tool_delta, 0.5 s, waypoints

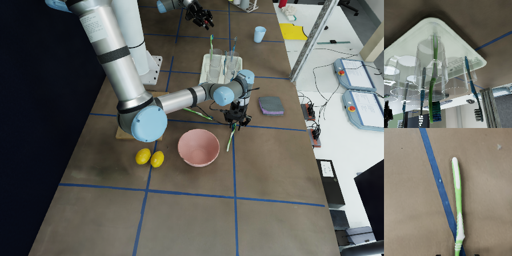R 236 953 668, 1 99 -16, -92 6 38, 43. L 119 771 1302, 64 47 -61, 72 -7 69, 42. Camera 985, 1 82 57, 100 -1 0

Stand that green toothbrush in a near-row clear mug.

R499499493493548497499 L500500500500500500499
